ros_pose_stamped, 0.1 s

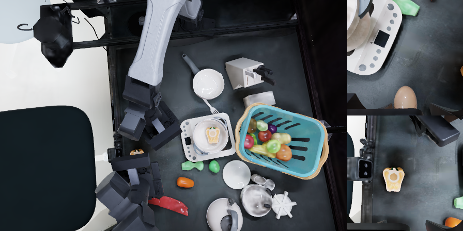R -228 -97 80, 1 35 -94, 100 3 2, 67. L -175 99 38, 19 -37 -91, -88 -47 1, 66. Camera -119 31 704, 1 11 -99, 99 -14 0
right_pose: {position: {x: -0.2276, y: -0.0970, z: 0.0801}, orientation: {x: -0.685, y: -0.706, z: -0.132, w: 0.122}}
right_gripper: {position: 0.0670}
left_pose: {position: {x: -0.1748, y: 0.0992, z: 0.0381}, orientation: {x: 0.837, y: -0.504, z: 0.181, w: 0.115}}
left_gripper: {position: 0.0658}

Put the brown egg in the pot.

right_pose: {position: {x: -0.2490, y: -0.0872, z: 0.0847}, orientation: {x: -0.699, y: -0.687, z: -0.148, w: 0.137}}
right_gripper: {position: 0.0666}
left_pose: {position: {x: -0.1668, y: 0.1051, z: 0.0292}, orientation: {x: 0.837, y: -0.507, z: 0.180, w: 0.099}}
left_gripper: {position: 0.0600}
